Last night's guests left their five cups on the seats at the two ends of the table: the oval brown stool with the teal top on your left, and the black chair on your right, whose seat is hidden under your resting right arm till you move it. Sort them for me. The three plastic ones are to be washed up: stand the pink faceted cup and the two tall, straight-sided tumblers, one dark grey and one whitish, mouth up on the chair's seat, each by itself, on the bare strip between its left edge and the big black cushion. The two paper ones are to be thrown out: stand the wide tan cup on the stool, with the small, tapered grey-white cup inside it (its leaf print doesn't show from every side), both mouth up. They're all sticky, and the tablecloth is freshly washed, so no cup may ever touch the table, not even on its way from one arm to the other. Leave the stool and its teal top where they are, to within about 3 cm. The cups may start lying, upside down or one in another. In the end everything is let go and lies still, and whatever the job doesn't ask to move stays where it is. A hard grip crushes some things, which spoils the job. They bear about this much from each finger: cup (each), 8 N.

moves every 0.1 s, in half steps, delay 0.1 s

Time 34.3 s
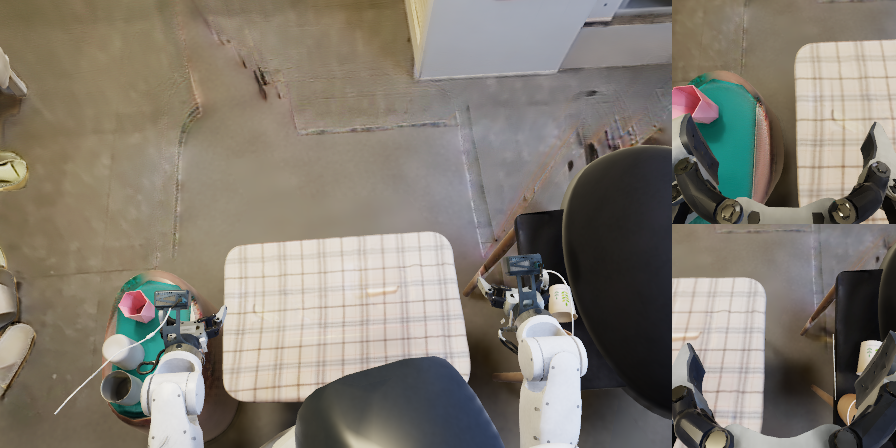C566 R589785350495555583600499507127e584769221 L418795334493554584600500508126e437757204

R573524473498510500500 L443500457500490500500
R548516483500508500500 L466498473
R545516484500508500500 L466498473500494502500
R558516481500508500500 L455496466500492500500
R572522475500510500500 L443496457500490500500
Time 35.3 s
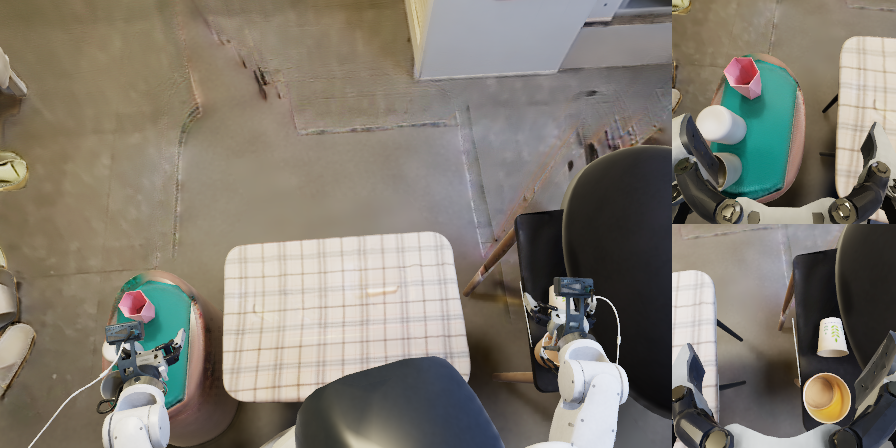C566 R617792341506553584600499493127e586766214 L395794317482553582598500522126e437751194

R538512487498506500500 L473500477500494500500
R536510488500506500500 L474500479
R534510488 L474500479500496500500
R528508488500504500500 L478502482
R523506491 L485502486500498502500
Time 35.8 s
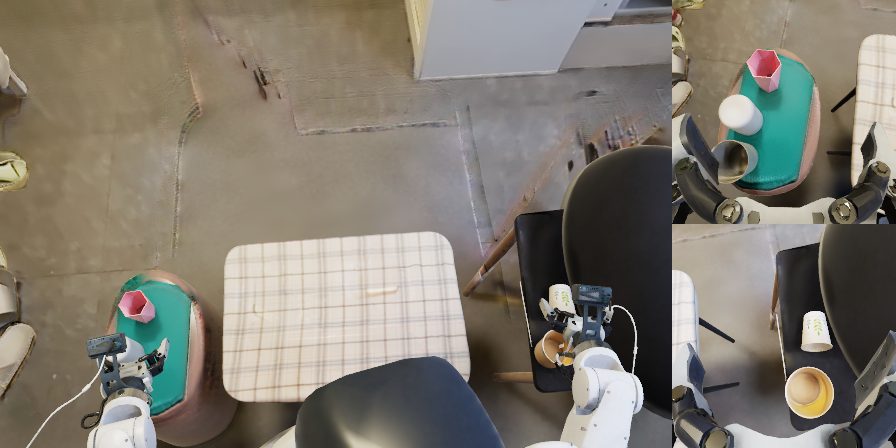C566 R625795338509553584599500489127e587766213 L389793313478553582597500526126e437750192

R518506494 L486502488
R518506494500502500500 L488500491500498500500
R516504494 L490500491
R516504494 L490500491
R516504494500502500500 L490502489500498500500
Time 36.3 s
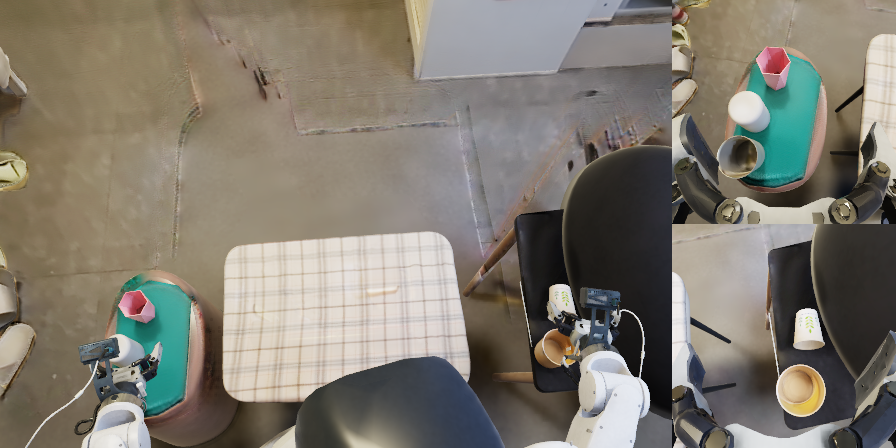C566 R628796337510553584599500488127e587765213 L386793311477553582596500527126e437749191

R511502497 L492502492
R505502497 L497502497
hold
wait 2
L487520501494504499500
L477538502488508497500
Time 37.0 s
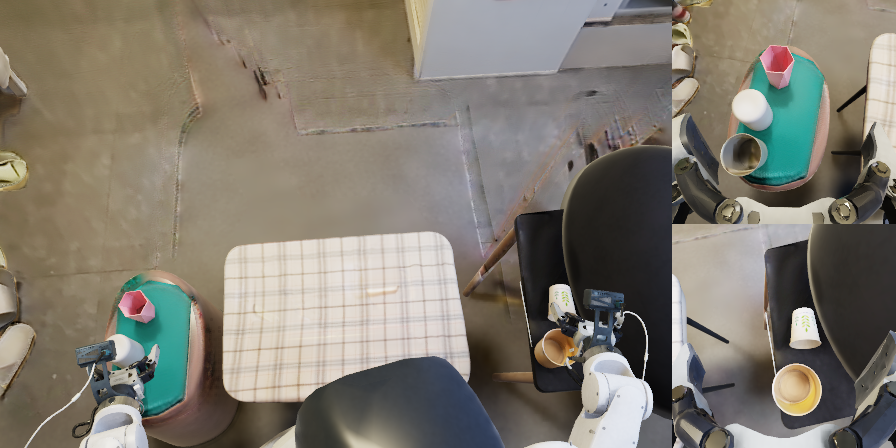C566 R630796336511553584599500487127e587765213 L384795310477554581596500527126e435749192

L464550503484510498500
L459556506484510498500
L462552505486510499500
L464552505484510498494
L464556505482510498494
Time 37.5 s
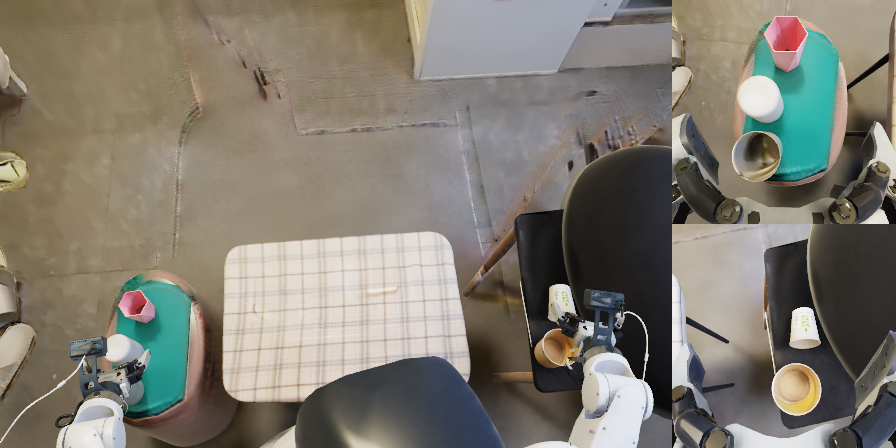C566 R630796336511553584599500487127e587765213 L375808310485566574598501518124e424750198

L465550508486510497488
L480532505490506498488
L483528504492506498488
L486528505492508498488
L483526504492504500488
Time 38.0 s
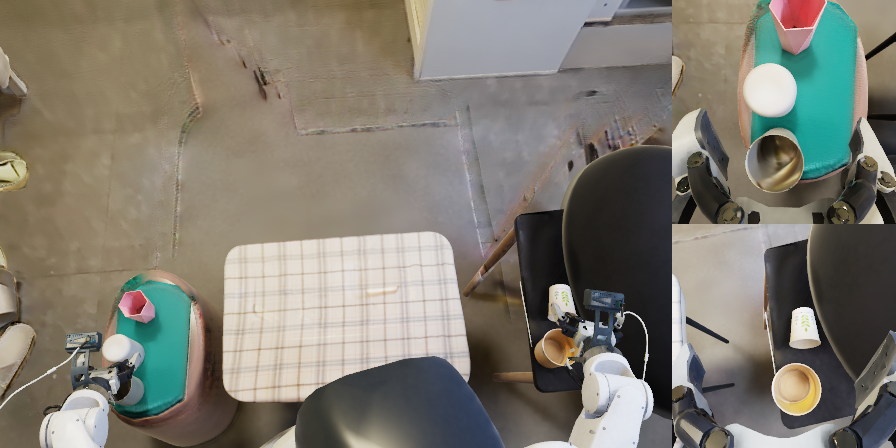C566 R630796336511553584599500487127e587765213 L369818311492573568599501512105e416750205

L488520505494504499490
L491516502496504499494
L491514502496504499500
L493512502
L493510504496504499500
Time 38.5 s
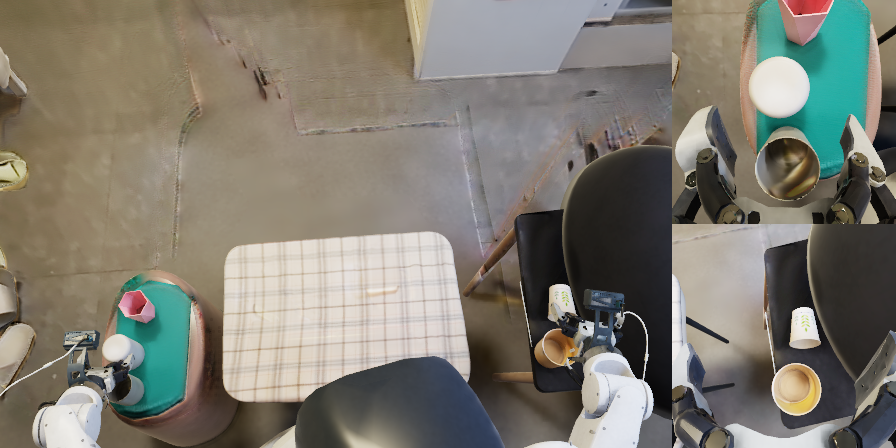C566 R630796336511553584599500487127e587765213 L366822311494575566600500509095e412749209

L495512503
L495510503
L500506502
hold
hold
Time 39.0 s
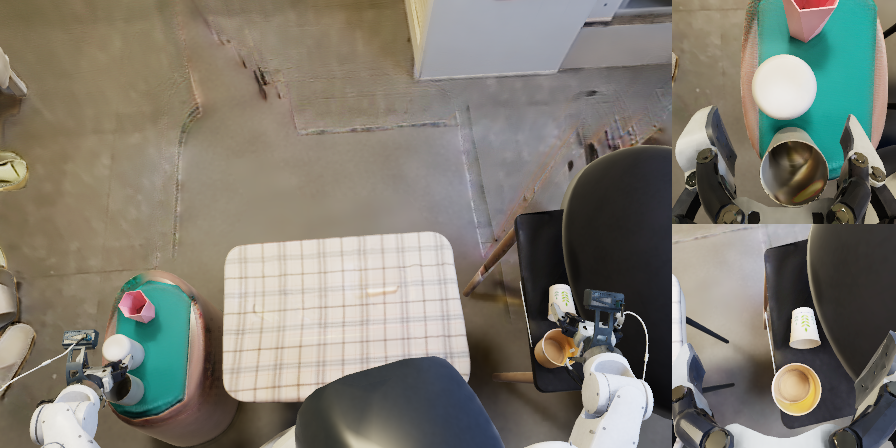C566 R630796336511553584599500487127e587765213 L365824312495576564600500508095e411750212

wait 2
L499518514
L497534528
L501526521
L500522518
L497524520
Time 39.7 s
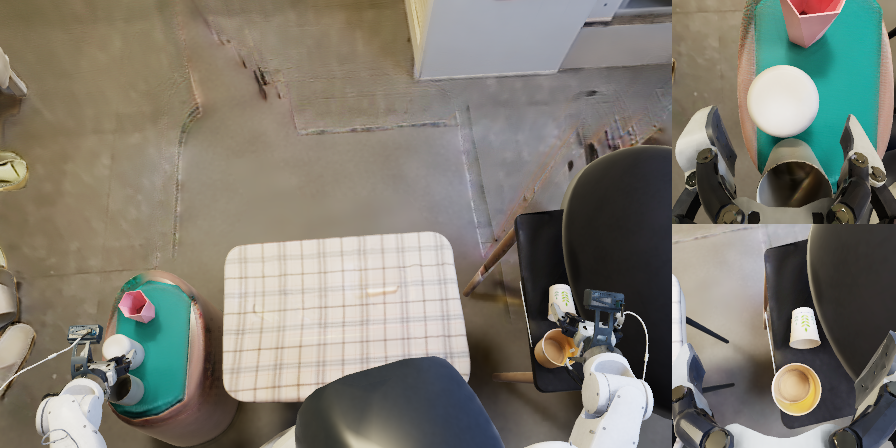C566 R630796336511553584599500487127e587765213 L364829316495576565600500508095e410751217

L499524522
L500520518
L499514512
L500510508498500500495
L500510508498500500495
